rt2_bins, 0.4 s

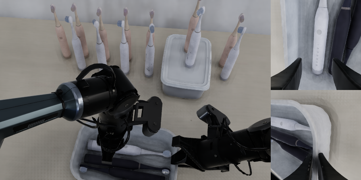R 243 -116 66, 5 64 -77, -6 -77 -64, 7. L 277 39 93, 7 10 -99, -100 2 -7, 42. Camera -3 -40 727, 54 5 -84, 9 -100 0

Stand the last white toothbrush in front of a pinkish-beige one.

0 128 128 128 128 128 128 251 128 133 97 149 141 127 168
